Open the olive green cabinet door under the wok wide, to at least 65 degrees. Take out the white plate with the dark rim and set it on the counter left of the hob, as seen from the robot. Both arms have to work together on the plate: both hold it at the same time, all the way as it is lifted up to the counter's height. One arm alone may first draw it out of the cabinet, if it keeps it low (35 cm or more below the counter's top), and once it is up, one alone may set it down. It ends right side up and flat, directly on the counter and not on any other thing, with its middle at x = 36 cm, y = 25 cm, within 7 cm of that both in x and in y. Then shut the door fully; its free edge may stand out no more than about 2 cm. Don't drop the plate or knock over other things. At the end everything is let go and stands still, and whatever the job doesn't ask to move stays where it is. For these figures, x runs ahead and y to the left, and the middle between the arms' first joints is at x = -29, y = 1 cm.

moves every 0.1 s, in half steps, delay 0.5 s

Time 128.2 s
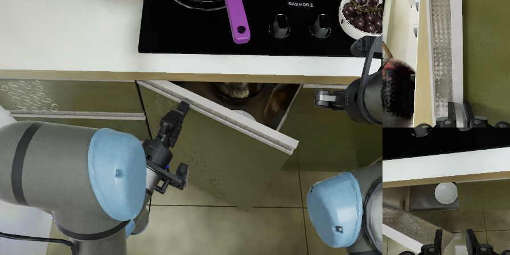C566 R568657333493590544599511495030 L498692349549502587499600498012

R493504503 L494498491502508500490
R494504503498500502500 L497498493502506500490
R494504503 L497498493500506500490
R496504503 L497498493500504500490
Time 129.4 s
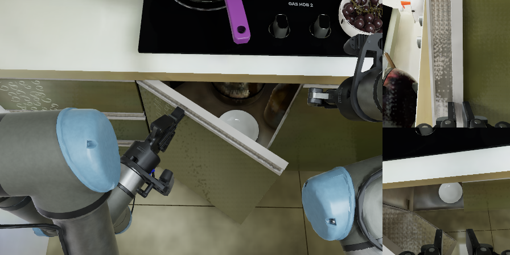C566 R566659334490590543599513495030 L495692345559502581499600498012

R496502503 L497498494
L497498493500506500490
R498502502 L497498494
L499498496
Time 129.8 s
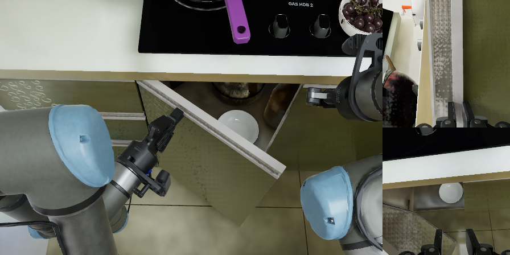C566 R565659334489590542599514495030 L495692344561501579499600499012

hold
hold
hold
hold
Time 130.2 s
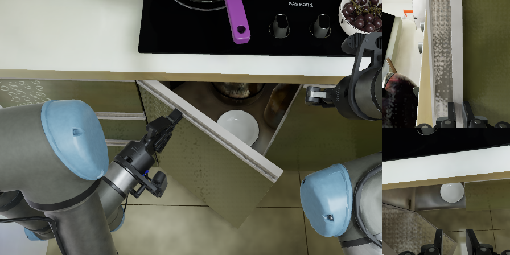C566 R565659334489590542599514495030 L494692344563502577499600499012

R476516511497502507500
R411554537488504521500
R332604560473506540500
R273644561459508553500
R263656537451510554500
R290642509451510544500
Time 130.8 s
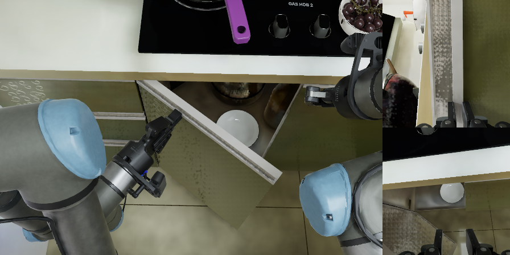C566 R564660335489590542599515494030 L494692344563502577499600498012

R358598494464506527500
R434546494482502512500
R484510499
R500500500
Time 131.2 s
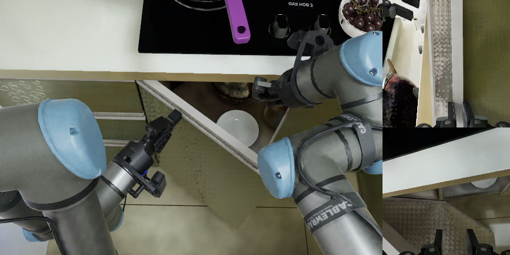C566 R529682345465591524590540484030 L494692344563502577499600498012

hold
hold
R497498496 L500500498500500500514
R495498493 L500500498500500500506
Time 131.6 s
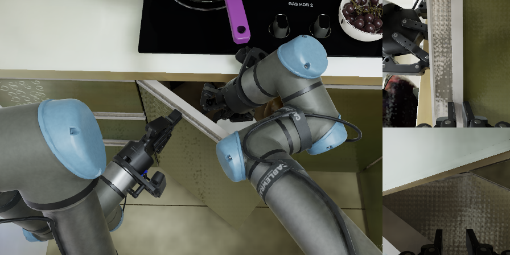C566 R511695344455588510585547475030 L494692344563502577499600498012

R492498489 L500498498500500500506
R494500491 L498500498
R495500493 L495502495
R495500495 L493502493
R495498493 L483502495
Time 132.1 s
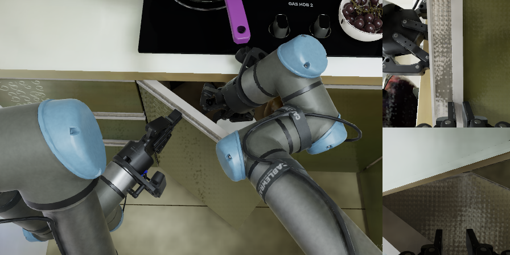C566 R511694344454588510585547475030 L494692343563501577499600499020

R495498493501500504500 L475502499500502500500
R495498493 L473500499
R495498493501500506500 L477496498500504500500
R495498493503500506500 L485492497500506500500
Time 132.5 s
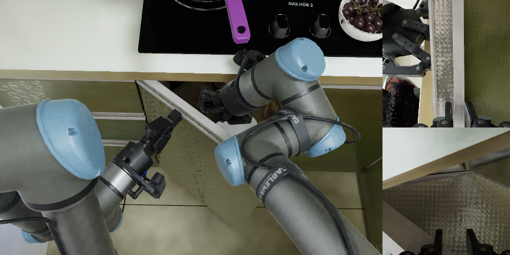C566 R510695342454588510585547475030 L493692343563502577499600499018

R492500491503500507500 L489490496500506500500
R490500490504500509500 L495486495500508500500
R490498488502500512500 L495484493500508500500
R489498486503500514500 L493480493500510500500
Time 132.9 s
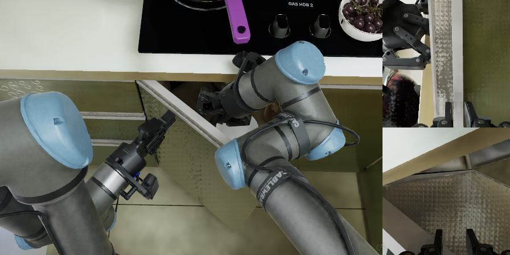C566 R509694341453588511584548475030 L489691342564501577499600499018

R490498488503502514500 L493482493500508500500
R487500484503500514500 L490482492500510500500
R485500485503500516500 L490482490500512500500
R482498481505500517500 L488480490500514500500
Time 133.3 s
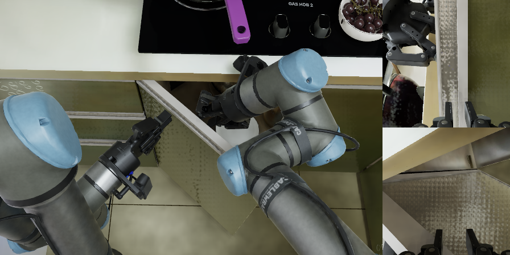C566 R507695339448585512581553476030 L488689341568501573499600499018

R480498481505502517500 L488480490500514500500
R478498480506500519500 L486482490500514500500
R476500480504500520500 L486482488500514500500
R476502480504500522500 L486482488500516500500
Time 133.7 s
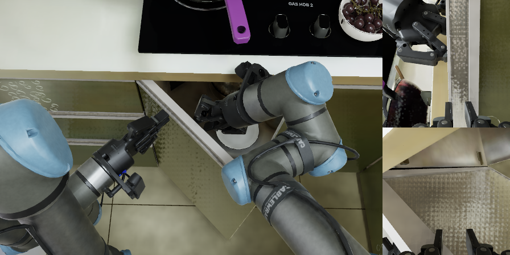C566 R505695337441579514576561477030 L486686339573501569499600499018

R476502482504500520500 L486480488500516500500
R474500482506500521500 L484480491500516500500
R474500482506500519500 L484480491500516500500
R472502483506500521500 L484482493500516500500
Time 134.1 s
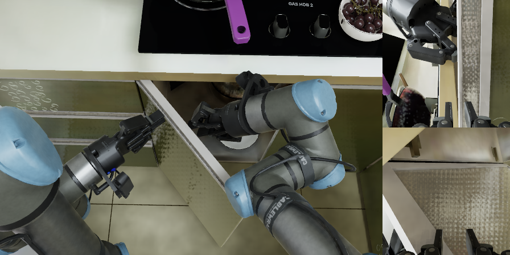C566 R501694334432571517568570479030 L484682337579501562499600499018

R472502483504500520500 L486482492500516500500
R482502489503500514500 L491488498500510500500
R484500489502500512500 L493488497500508500500
R482500491504500511500 L493488497500508500500
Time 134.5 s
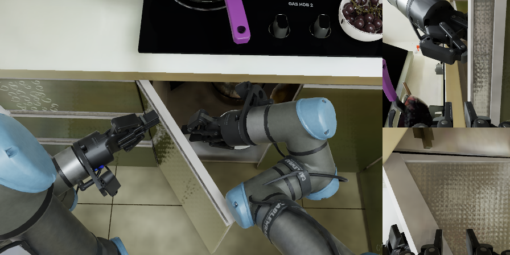C566 R497694331423561519558579481030 L482679335584502553499600499018

R482502489502500512500 L493488495500510500500
R482500491502498512500 L493490497500510500500
R484500493502500512500 L493490497500510500500
R482502493502500512500 L491488498500510500500
